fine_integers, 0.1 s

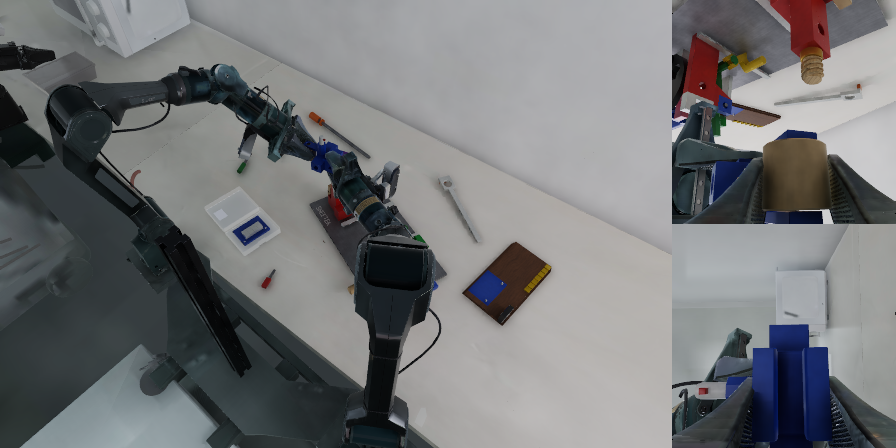R 326 80 224, 32 95 -1, 0 -1 -100, 34. L 318 146 229, 40 -62 -68, 82 57 -3, 33. Camera -153 -356 907, 44 39 -81, 67 -75 0
32613,7984,22406,-15659,2593,-2574,3390,31810,14591,22923,10907,21050,-5188,3259

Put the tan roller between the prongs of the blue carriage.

32432,8051,22486,-15680,2495,-2508,0,31674,14334,22829,11027,21098,-5197,4681
